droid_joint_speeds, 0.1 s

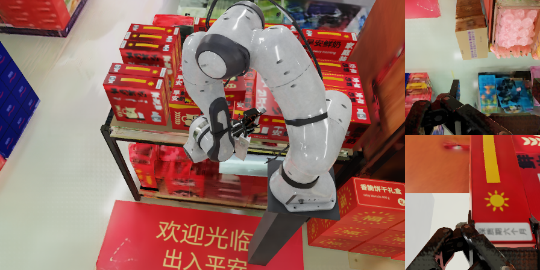R joints -22 42 3 -142 -61 92 90, 106 -545 221, -76 -65 -3, 1 4 -100, 59. L joints 1 -63 9 -162 6 126 3, 345 325 565, 45 1 -89, 0 100 2, 88. Camera 247 197 1136, 7 -56 -83, -99 -13 0

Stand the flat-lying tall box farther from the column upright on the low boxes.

[-0.22, -0.93, 0.04, -0.50, -0.12, 0.25, -0.77, 0.79, 0.00, 0.00, 0.00, 0.00, 0.00, 0.00, 0.00, 0.00]
